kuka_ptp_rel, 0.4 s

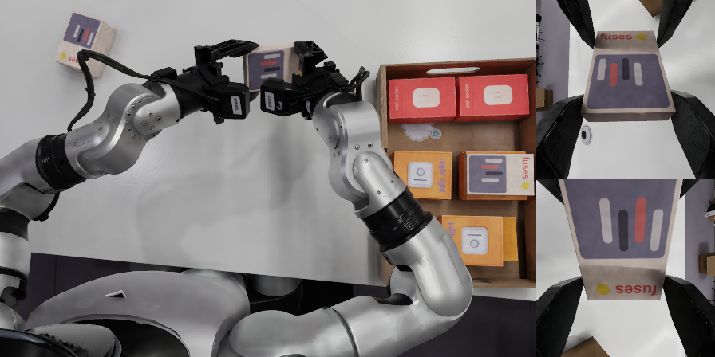R joints -25 -63 26 -20 -3 26 46, 341 -156 124, 61 38 -69, 77 -9 63, 57. L joints -59 20 -58 -5 0 43 -34, 335 -98 138, 44 -65 -61, -76 8 -64, 57. Camera 147 -198 740, 7 13 -99, 1 -99 -13

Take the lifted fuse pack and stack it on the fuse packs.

R: PTP_REL {A1 1.42, A2 -0.92, A3 -1.21, A4 2.07, A5 0.62, A6 -3.33, A7 -0.23}
R: GRIP(77.8)
L: PTP_REL {A1 0.50, A2 1.67, A3 0.69, A4 -1.74, A5 -0.50, A6 0.55, A7 -0.55}
L: GRIP(39.0)
